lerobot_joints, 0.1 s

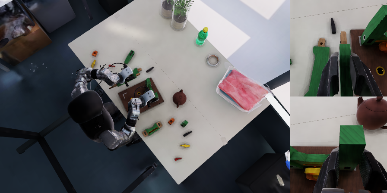R joints -23 -1 22 -17 43 48 -64, 347 -65 69, 85 -16 -50, -19 -98 -1, 26. L joints -29 50 -22 -31 -95 49 60, 316 117 96, 79 -13 -60, -17 -99 0, 14. Camera 107 -282 1257, 15 21 -97, 79 -61 -1
{"right_j1.pos": -23.0, "right_j2.pos": -1.3, "right_j3.pos": 21.8, "right_j4.pos": -16.6, "right_j5.pos": 43.1, "right_j6.pos": 48.4, "right_j7.pos": -63.9, "right_grip.pos": 32, "left_j1.pos": -28.6, "left_j2.pos": 49.7, "left_j3.pos": -22.2, "left_j4.pos": -31.1, "left_j5.pos": -94.7, "left_j6.pos": 48.6, "left_j7.pos": 60.1, "left_grip.pos": 17}

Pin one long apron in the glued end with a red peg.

{"right_j1.pos": -22.9, "right_j2.pos": -1.6, "right_j3.pos": 21.9, "right_j4.pos": -16.0, "right_j5.pos": 43.0, "right_j6.pos": 48.4, "right_j7.pos": -63.6, "right_grip.pos": 0, "left_j1.pos": -28.6, "left_j2.pos": 49.7, "left_j3.pos": -22.2, "left_j4.pos": -31.1, "left_j5.pos": -94.7, "left_j6.pos": 48.6, "left_j7.pos": 60.1, "left_grip.pos": 0}
